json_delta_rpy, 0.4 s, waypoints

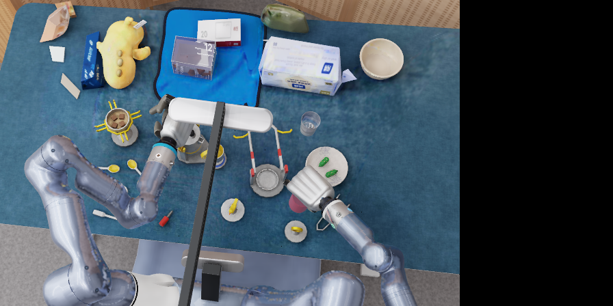R 304 -194 80, -14 13 -98, 67 74 1, 51, tips -18 92 126, -31 137 139, -27 82 75, -44 82 67, -61 88 57. L 444 174 180, 20 28 -94, 83 -56 1, 29, tips 32 93 114, 58 124 134, 54 83 87, 90 89 99, 80 91 59. Camera -82 -48 1505, 32 3 -95, 11 -99 0

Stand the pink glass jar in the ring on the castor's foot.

{"right": {"position": {"x": 62.9, "y": 77.5, "z": 127.8}, "rotation": {"roll": -4.7, "pitch": 18.5, "yaw": -5.3}, "grip": 0.01}, "left": {"position": {"x": 0.2, "y": 0.0, "z": 0.1}, "grip": 0.32, "thumb": {"thumb_x": -0.2, "thumb_y": 0.3, "thumb_z": -0.4}, "middle": {"middle_x": -0.1, "middle_y": 0.0, "middle_z": -0.1}}}
